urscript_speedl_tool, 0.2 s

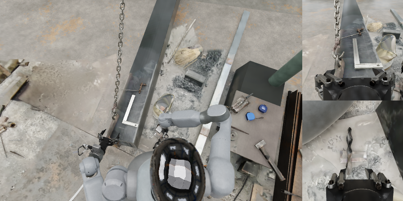R 65 1389 346, -5 100 -2, -80 -3 60, 48. L -278 1141 287, 22 58 79, 96 1 -28, 97. Camera 1546, -1 91 41, 100 2 0

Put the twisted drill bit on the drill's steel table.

speedl(in_tool([0.049, -0.033, 0.065, 0.02, 0.05, 0.06]), a=5) # right
rq_move(128) # right
speedl(in_tool([0.000, 0.000, 0.000, 0.00, 0.00, 0.00]), a=5) # left
rq_move(0) # left
